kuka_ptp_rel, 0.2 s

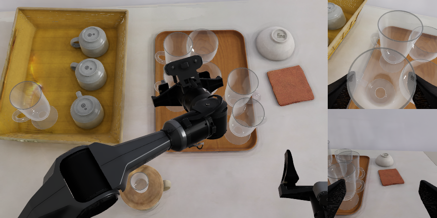R joints -3 2 0 -1 15 -1, 187 -308 203, 98 -4 -21, -3 -100 3, 100. L joints -58 132 -109 57 66 -99, 406 -48 127, 73 22 -65, 29 -96 0, 70. Camera 12 -9 863, 40 0 -92, -2 -100 -1

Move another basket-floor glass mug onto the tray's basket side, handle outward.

L: PTP_REL {A1 0.00, A2 0.02, A3 0.81, A4 0.33, A5 -0.49, A6 -1.05}
L: GRIP(83.2)
